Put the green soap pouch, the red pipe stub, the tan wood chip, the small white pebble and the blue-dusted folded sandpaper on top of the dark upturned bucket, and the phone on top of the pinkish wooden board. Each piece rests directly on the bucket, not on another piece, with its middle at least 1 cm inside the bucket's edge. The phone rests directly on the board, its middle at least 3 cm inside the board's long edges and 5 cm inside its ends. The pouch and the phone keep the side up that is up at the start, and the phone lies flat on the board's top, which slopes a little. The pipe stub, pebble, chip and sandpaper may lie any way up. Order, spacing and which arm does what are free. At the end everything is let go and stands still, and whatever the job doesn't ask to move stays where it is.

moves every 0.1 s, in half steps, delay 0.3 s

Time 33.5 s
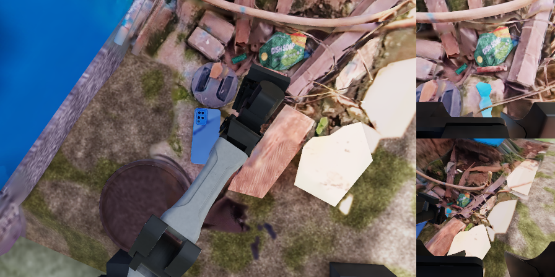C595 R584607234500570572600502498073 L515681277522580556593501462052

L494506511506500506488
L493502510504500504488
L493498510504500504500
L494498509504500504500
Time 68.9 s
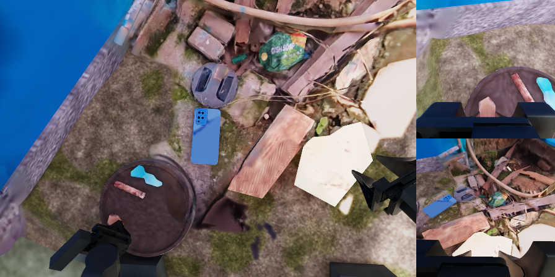C595 R563627238460566563585502552051 L421660188452574547570500571027

hold
R493516527503506500506 L499492499
R485532555506510503506 L499484499
R479560588503518506507 L500484500500498500522
R470586597497522506500 L502480510504500499522
R465594608496524507506 L502478516507500498521
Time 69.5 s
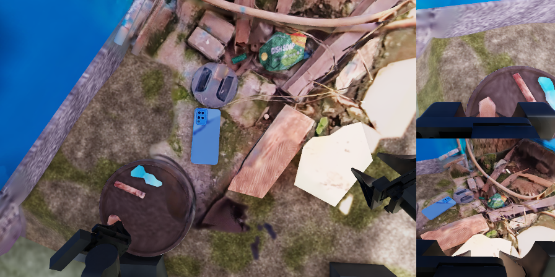C595 R563626243461562568586499551057 L421661186452576545570502571027

R465590614499526507500 L502474516507500498500
R468588619500528508505 L503450514
R468588619503530508500 L504424515
R466590618502530510506 L512396522511500497500
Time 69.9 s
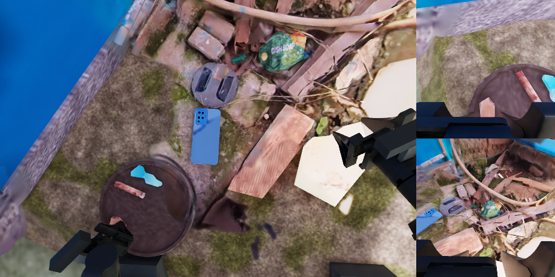C595 R558637260465559572590501543062 L421661185452576544570503571050

R465592616500528508505 L519386521514500497500
R465592619503528508506 L524380515514502497500
R465592619504528510500 L529374517517502497500
R469592601502524507500 L533376549520512497500
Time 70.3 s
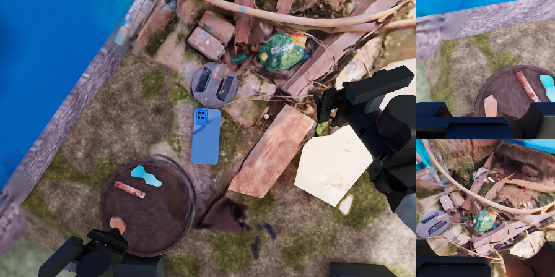C595 R553651285474554580595503529069 L421650183452577541570507571049

R473594585500520506500 L535382579520524497500
R478590563499514504500 L532410599514536500500
R482588544497508503500 L531436603508546500500
R483590531494504500500 L530452607501556501500
